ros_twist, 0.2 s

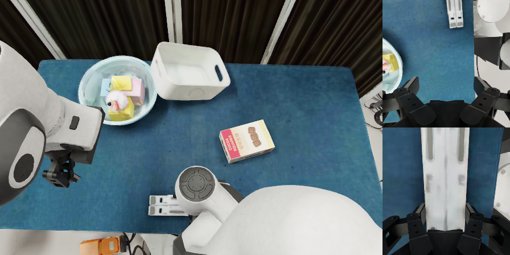R 284 1 17, -1 0 -100, -100 -8 1, 56. L 326 248 310, -2 1 -100, -100 3 2, 85. Camera 186 7 859, 38 3 -92, 9 -100 1

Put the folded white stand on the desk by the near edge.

right_twist: {linear: {x: 0.002, y: -0.002, z: 0.003}, angular: {x: 0.00, y: 0.00, z: 0.00}}
right_gripper: {position: 0.023}
left_twist: {linear: {x: 0.000, y: 0.000, z: 0.000}, angular: {x: 0.00, y: 0.00, z: 0.00}}
left_gripper: {position: 0.085}
